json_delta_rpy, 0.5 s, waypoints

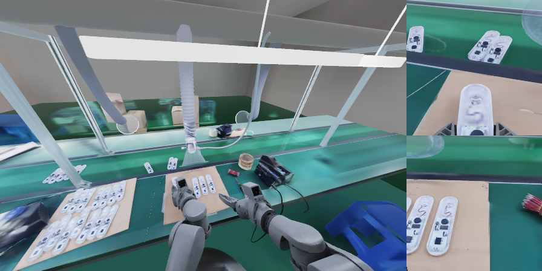R 403 -127 107, 79 25 -57, 30 -95 0, 119. L 481 170 50, 75 40 -52, 47 -88 0, 32. Base. Camera 43 25 640, 87 -1 -49, 0 -100 1

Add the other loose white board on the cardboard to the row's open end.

{"right": {"grip": 1.00}, "left": {"position": {"x": 1.3, "y": -64.8, "z": -12.2}, "rotation": {"roll": 0.1, "pitch": 0.5, "yaw": -14.0}, "grip": 0.23}, "base": {"forward": -0.1, "left": 0.2, "turn_left": 0.0}}
